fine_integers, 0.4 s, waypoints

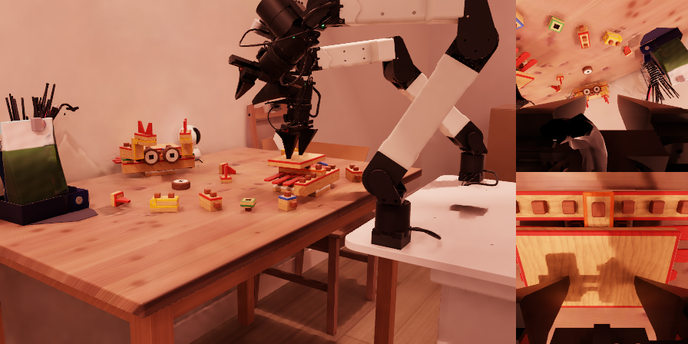R 384 -1 103, 9 2 -100, -8 100 2, 70. L 309 316 270, 75 -12 -65, 39 87 29, 40. Camera -296 1139 334, 56 -80 -21, -82 -58 0
38364,-53,10306,-1148,30495,307,6996,30932,31644,26964,6222,21895,1187,3982

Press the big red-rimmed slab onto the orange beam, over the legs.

38223,-429,10323,-1165,30631,0,7018,30917,31765,27223,6093,21884,1265,4026
